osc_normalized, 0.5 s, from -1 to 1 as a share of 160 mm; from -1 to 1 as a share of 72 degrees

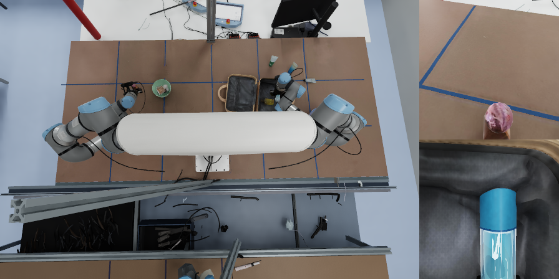R 453 -540 26, -2 -21 -98, -14 -97 21, 35. L 513 603 83, 62 16 -77, 24 -97 0, 56. Camera -175 29 1620, 18 0 -98, -3 -100 0

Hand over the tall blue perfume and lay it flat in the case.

[-0.001, 0.000, -0.009, 0.000, 0.000, 0.000, 1.00, 0.009, 0.003, -0.011, 0.000, 0.000, 0.000, -0.28]
